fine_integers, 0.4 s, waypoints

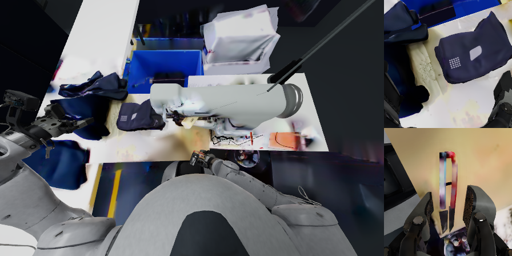R 181 -64 20, 34 38 -86, 91 -35 21, 40. L 360 457 326, 78 -29 -56, -35 -94 1, 121. Camera 190 22 746, 23 -4 -97, -3 -100 3
18079,-6421,2025,-23719,-17179,-7832,4038,36039,45683,32597,25892,-4621,13791,12060

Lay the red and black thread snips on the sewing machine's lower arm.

17999,-6471,1598,-23723,-17172,-7851,0,36039,45683,32597,25892,-4621,13790,12060
